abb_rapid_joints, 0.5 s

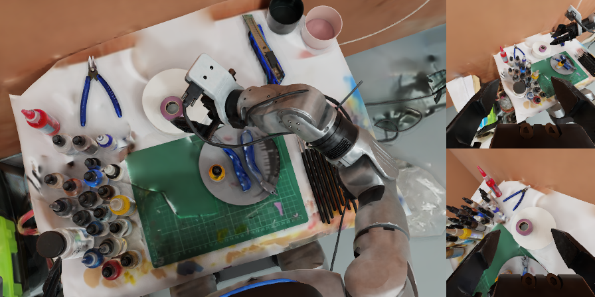R joints -54 -27 25 2 67 64 -5, 350 13 119, 44 64 -63, 67 -70 -25, 82. L joints 49 65 105 -35 -71 77 -54, 164 274 261, 73 -32 -60, -40 -92 0, 82. Camera 140 13 866, 15 -4 -99, -28 -96 0
T_ROB_R: MoveAbsJ [-53.9,-26.8,25.2,1.5,66.6,64.2,-5.0], vmax, fine, tool0;
T_ROB_R: g_MoveTo 82.2;
T_ROB_L: MoveAbsJ [49.4,65.0,104.6,-35.3,-70.7,76.6,-53.5], vmax, fine, tool0;
T_ROB_L: g_MoveTo 82.2;

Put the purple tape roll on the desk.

T_ROB_R: MoveAbsJ [-64.7,-28.2,38.6,7.5,73.6,67.7,-18.1], vmax, fine, tool0;
